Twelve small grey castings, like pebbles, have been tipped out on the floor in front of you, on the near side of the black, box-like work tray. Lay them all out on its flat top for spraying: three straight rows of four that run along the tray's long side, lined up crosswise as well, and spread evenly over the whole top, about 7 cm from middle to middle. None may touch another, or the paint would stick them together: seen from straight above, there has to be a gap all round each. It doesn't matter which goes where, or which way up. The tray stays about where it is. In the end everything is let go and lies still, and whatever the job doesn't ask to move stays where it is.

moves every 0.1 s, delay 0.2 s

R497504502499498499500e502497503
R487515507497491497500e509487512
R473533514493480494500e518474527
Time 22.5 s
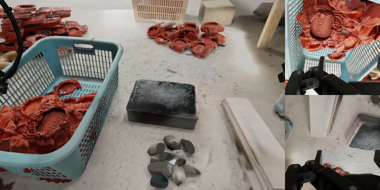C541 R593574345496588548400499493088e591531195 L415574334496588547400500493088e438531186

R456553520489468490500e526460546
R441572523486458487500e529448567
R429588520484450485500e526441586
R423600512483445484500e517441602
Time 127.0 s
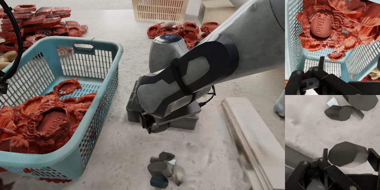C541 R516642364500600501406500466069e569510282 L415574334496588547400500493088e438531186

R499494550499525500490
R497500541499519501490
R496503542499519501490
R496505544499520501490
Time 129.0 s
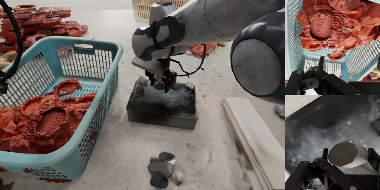C541 R520639415504600501423502563069e556530308 L415574334496588547400500493088e438531186

R491521505499502505490
R492519505499502505490
R492518505499501505490
R492519506500501505490
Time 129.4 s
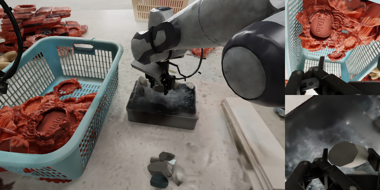C541 R520643415505600500425503566069e555533310 L415574334496588547400500493088e438531186

R491519506500501505490
R491518506500501506490
R491515506500501506490
R491513506500501506490
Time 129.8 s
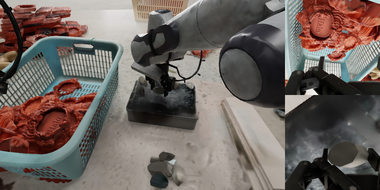C541 R520646415505600500425504566069e554534311 L415574334496588547400500493088e438531186

R491511506500501506490
R492510506500501506490
R492511506500501505490
R493510505500500504490
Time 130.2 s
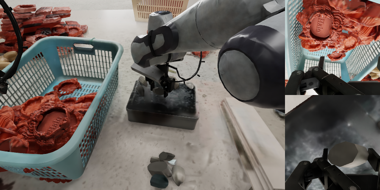C541 R520647415504600500425504566069e554535311 L415574334496588547400500493088e438531186

R495508504500499503490
R496505502
R497501500
R498498499
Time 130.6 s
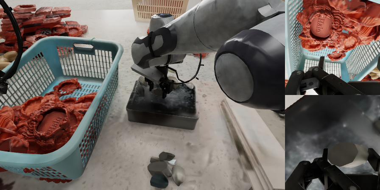C541 R518649417501600500426501567069e554536312 L415574334496588547400500493088e438531186

R499497498
R500497498
R501498497
R501498497
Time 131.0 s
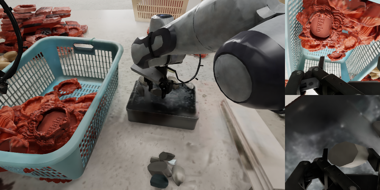C541 R517650417500600500425500567069e554537313 L415574334496588547400500493088e438531186

R501498497
R501498497
R501498497
R501498497
R501498497500500500519
R501499497500500500519
R501499497500500500519
R501500497500500500513
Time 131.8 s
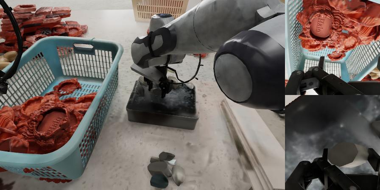C541 R517649417500600500425500567072e554537313 L415574334496588547400500493088e438531186

R501501498
hold
hold
hold
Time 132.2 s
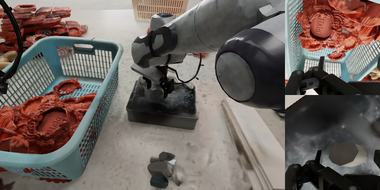C541 R518649417500600500425500567088e554536312 L415574334496588547400500493088e438531186

hold
hold
hold
R500492501
R500483500
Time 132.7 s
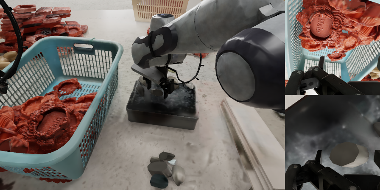C541 R518649417500600500425500567088e554536312 L415574334496588547400500493088e438531186

R500470500
R501460499
R502457495
R504458492
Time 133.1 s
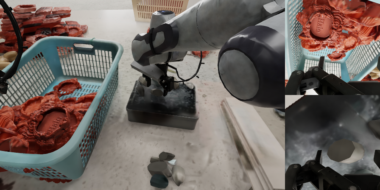C541 R517645417499600501425498567088e555534311 L415574334496588547400500493088e438531186

R506469478498500497500
R508481465498500497500
R509492466498500496500
R511500459499500496500
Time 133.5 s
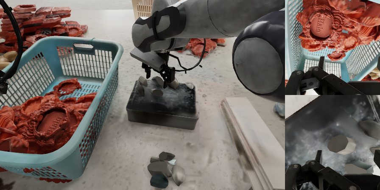C541 R516633415496600501425497566088e557529307 L415574334496588547400500493088e438531186

R512503457501501495500
R513506455501501495500
R513506451502502495492
R513504449502502496492
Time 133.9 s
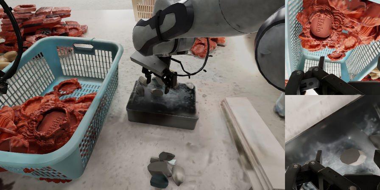C541 R516633404496600498424498565088e559523301 L415574334496588547400500493088e438531186

R514503450502502496492
R514502450502505496494
R514502451502509496494
R513502452502512496494
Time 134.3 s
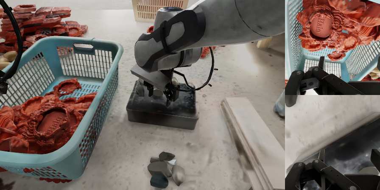C541 R518636389497600498424499565080e562516292 L415574334496588547400500493088e438531186

R512503453502513497494
R512504453502513497494
R512504455502513497495
R512507456502513497495
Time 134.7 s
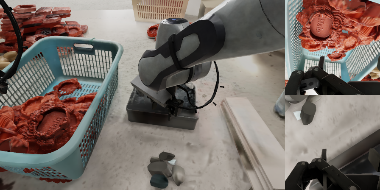C541 R520639374498600498431500572071e567511284 L415574334496588547400500493088e438531186

R511508459502513497495
R510509464502513498494
R508505477502509498500
R507505484502509498494
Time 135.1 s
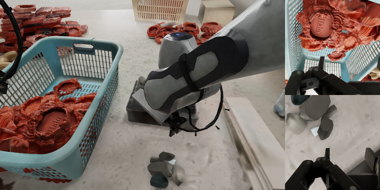C541 R522642360499600498440501580063e571508278 L415574334496588547400500493088e438531186

R505506489503509498494
R504507492503510498495
R503507492502509498500
R503504495502507498500
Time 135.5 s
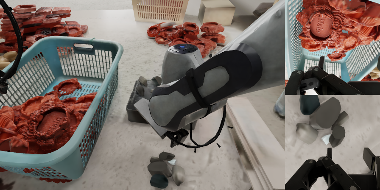C541 R523646353498600498446501584057e573507276 L415574334496588547400500493088e438531186

R502502498502507498500
R501502500502508498500
R501503501502508498500
R500504501502508498500
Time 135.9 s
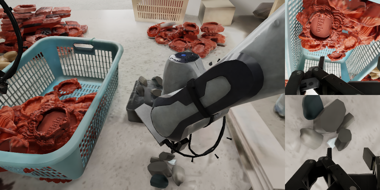C541 R524649349499600498452501588057e572507275 L415574334496588547400500493088e438531186

R500505501502508498500
R500503503502507498500
R499502504502505498500
R499500506502503498500
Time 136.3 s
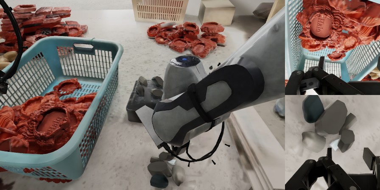C541 R524651348499600498457501590057e572507275 L415574334496588547400500493088e438531186

R499499507502502498500
R499499507502502498500
R499499507502502498500
R499499507
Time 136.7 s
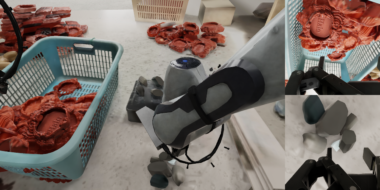C541 R524651347499600499459501591057e572507275 L415574334496588547400500493088e438531186

R499499506
R499499505
R500500505
R500501504
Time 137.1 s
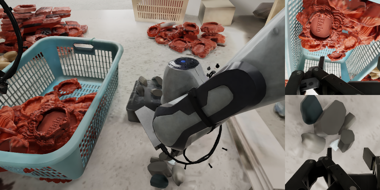C541 R524651348500600500460500592057e572507275 L415574334496588547400500493088e438531186

R501502502
R501502501
R501502500
hold
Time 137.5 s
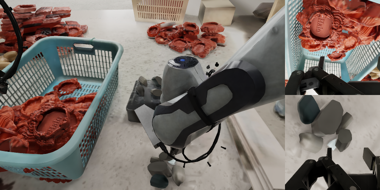C541 R524650349500600501461499592057e572507275 L415574334496588547400500493088e438531186

hold
hold
hold
hold
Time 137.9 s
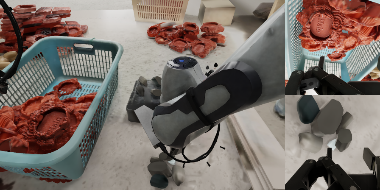C541 R524651349500600500461500592057e571507276 L415574334496588547400500493088e438531186

R500507499499502500500
R500514499499505500500
R500522499500507500500
R499528501500509501500
R497529502501507502500
R496528501500506502500
R495524501500504502500
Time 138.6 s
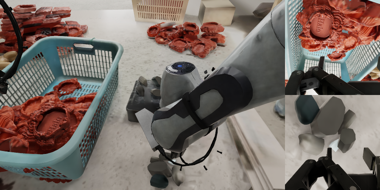C541 R525656349502600500465501594057e568509278 L415574334496588547400500493088e438531186

R493519501500503503500
R492513501501502503500
R492510500501502504500
R492506499500502504500
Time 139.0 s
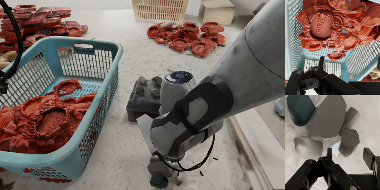C541 R526662349503600499467502594057e564511282 L415574334496588547400500493088e438531186

R492504499500502504500
R493503499500501504500
R494502499500501503500
R494503499500501503500
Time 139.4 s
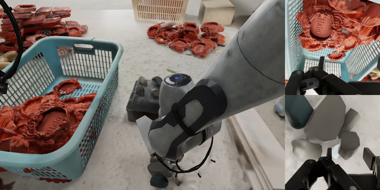C541 R526664349503600500468501595057e562512283 L415574334496588547400500493088e438531186

R494503499500501503500
R495503499500500503500
R497503500
R500502500500500501460
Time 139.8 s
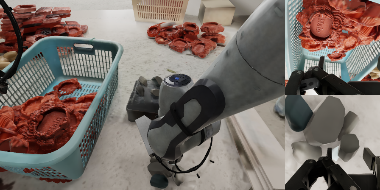C541 R524664349502600499469501595057e562512284 L415574334496588547400500493088e438531186

R502500501500501501460
R502499501500501501460
R501499500500500500461
R501499499500500500466
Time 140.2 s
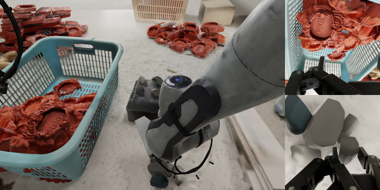C541 R524665349500600499469501595037e561513284 L415574334496588547400500493088e438531186

R500499498500500500466
R500499498500500500466
R500499498
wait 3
R500493499
R500488499
R500477499
R501467498
R502454499
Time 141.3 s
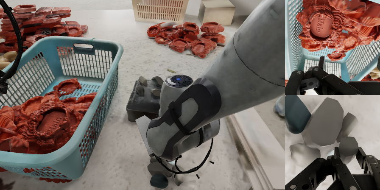C541 R524665349500600500469500595034e562512284 L415574334496588547400500493088e438531186

R504445501
R506441507
R506442512
R506458510
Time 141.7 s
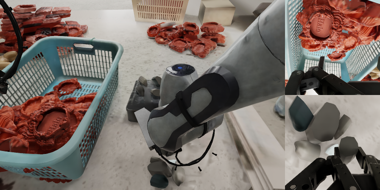C541 R523655350498600499468500595034e568509279 L415574334496588547400500493088e438531186

R506475508501501497490
R507489504501501496490
R507497502500501496490
R507498502500501496490
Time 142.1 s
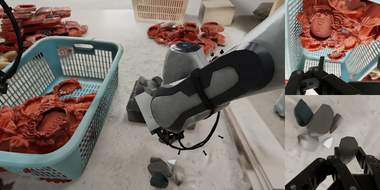C541 R522643352497600500468499595034e575506273 L415574334496588547400500493088e438531186

R507498502500501496490
R505498503500501497490
R502497502
R500497502
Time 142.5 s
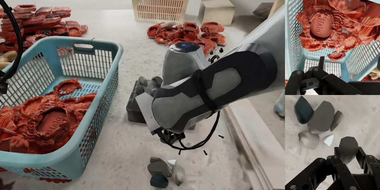C541 R524643352499600500468500595034e575506273 L415574334496588547400500493088e438531186

R499498501
hold
hold
hold
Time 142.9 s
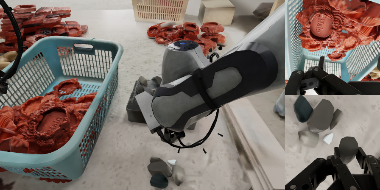C541 R524642353500600500469500595034e575506273 L415574334496588547400500493088e438531186

hold
R503494510
R505488521
R507482534
R508479543
R507484538
R508489541
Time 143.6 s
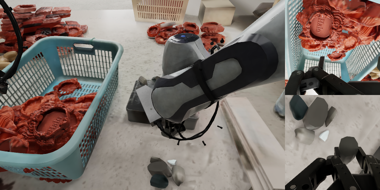C541 R525638358500600500470500595034e575506274 L415574334496588547400500493088e438531186

R507494543
R507496547
R506498551
R504501554
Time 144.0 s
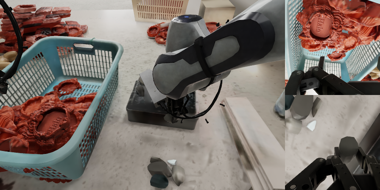C541 R528632369501600501470499595034e575507276 L415574334496588547400500493088e438531186

R502503554498499502490
R499506543498499503490
R499508543498496503490
R499510545498494503490
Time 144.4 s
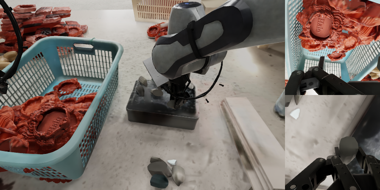C541 R531629383503600502470499595034e571509282 L415574334496588547400500493088e438531186

R500509549497492503490
R499510541497494503490
R499512543498493503490
R498514545498492504490
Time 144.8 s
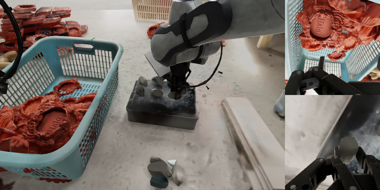C541 R533629394503600502466499594034e567513289 L415574334496588547400500493088e438531186

R497514542498492504490
R496522539498491504490
R495528533498491505490
R492531527497491505490
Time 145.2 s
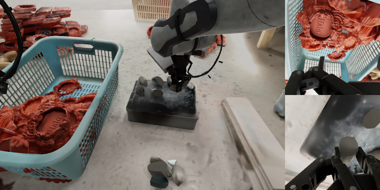C541 R536629405504600502461500592034e563518297 L415574334496588547400500493088e438531186

R491527519497493505490
R490525514498495505490
R489523509498497506490
R488522506498498506490
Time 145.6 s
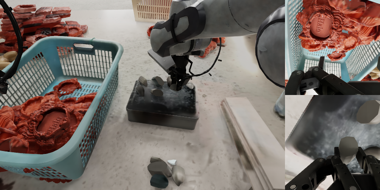C541 R537635412505600501455501589034e561523303 L415574334496588547400500493088e438531186

R489521505499498506490
R490520506499498506490
R490520506500498506490
R490520507500498506490
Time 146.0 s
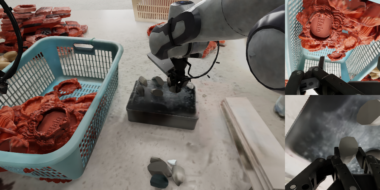C541 R537638413506600500454503589034e560526305 L415574334496588547400500493088e438531186

R490521507500498506490
R490519506500498506490
R490516506500498507490
R490514507500498507490
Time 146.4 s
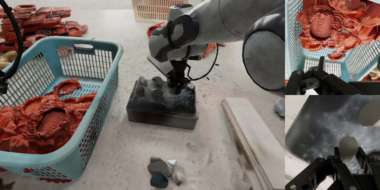C541 R537640413506600500454503589034e559526306 L415574334496588547400500493088e438531186

R490512507500498507490
R490511507501499506490
R490511506501499506490
R492511505500499505490
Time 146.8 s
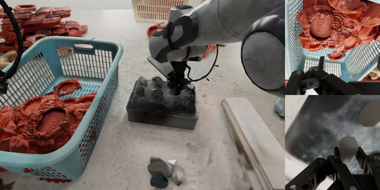C541 R537641413505600499454503589034e559527306 L415574334496588547400500493088e438531186

R495508503500499503490
R497504503
R498500502
R498498500
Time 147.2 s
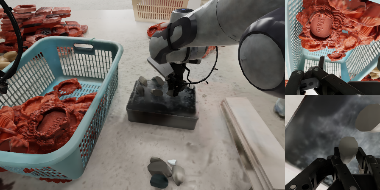C541 R535644414501600500453501588034e559528308 L415574334496588547400500493088e438531186

R499498499
R500498498
R501499497
R501499497
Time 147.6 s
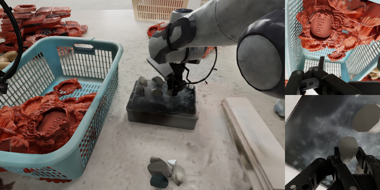C541 R534645415500600500453500588033e559529308 L415574334496588547400500493088e438531186

R501499497
R501499497
R501499497
R501499497
R501499497500500500525
R501499497500500500525
R501499497500500500525
R501499497500500500517
R500499498500500500505
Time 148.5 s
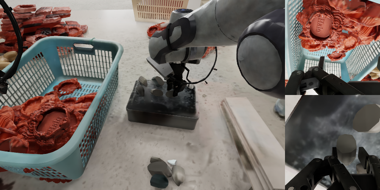C541 R534645415500600500453500588047e559529308 L415574334496588547400500493088e438531186

R500499498
hold
hold
hold
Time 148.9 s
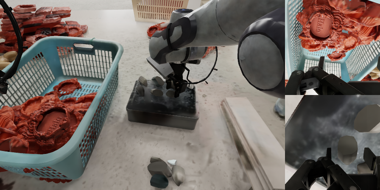C541 R534644414500600500453500588058e559529308 L415574334496588547400500493088e438531186

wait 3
R501492502
R501483501
R501470501
R500460500
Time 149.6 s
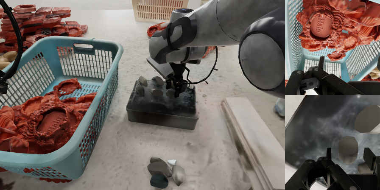C541 R534644414500600500453500588058e559528307 L415574334496588547400500493088e438531186

R499460492498492499500
R499463486498483499500
R497476474499477498500
R497489462499474497500
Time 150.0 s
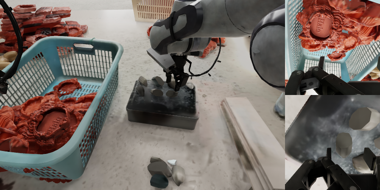C541 R533634414498600501450498586058e561524304 L415574334496588547400500493088e438531186

R499498464499480496500
R497503459500481496500
R496504459501481497500
R496504459501481497500
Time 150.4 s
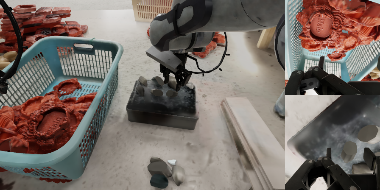C541 R531630405497600499433499574058e563519298 L415574334496588547400500493088e438531186

R495503455501480497500
R495502454502480497500
R494502454502480497500
R494502453502479498507
